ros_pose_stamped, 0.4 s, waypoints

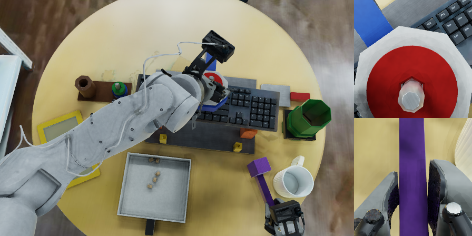R 284 -245 59, 75 34 -57, 41 -91 0, 22. L 561 -22 248, 61 -38 -70, -53 -85 0, 95. Camera 221 22 918, 31 5 -95, 16 -99 0
right_pose: {position: {x: 0.2839, y: -0.2446, z: 0.0592}, orientation: {x: -0.867, y: -0.188, z: -0.452, w: 0.096}}
right_gripper: {position: 0.0216}
left_pose: {position: {x: 0.5605, y: -0.0216, z: 0.2478}, orientation: {x: 0.885, y: -0.257, z: 0.373, w: 0.106}}
left_gripper: {position: 0.0951}

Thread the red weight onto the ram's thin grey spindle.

right_pose: {position: {x: 0.2838, y: -0.2448, z: 0.0590}, orientation: {x: -0.867, y: -0.188, z: -0.452, w: 0.096}}
right_gripper: {position: 0.0000}
left_pose: {position: {x: 0.5582, y: -0.0206, z: 0.2612}, orientation: {x: 0.887, y: -0.257, z: 0.369, w: 0.104}}
left_gripper: {position: 0.0954}
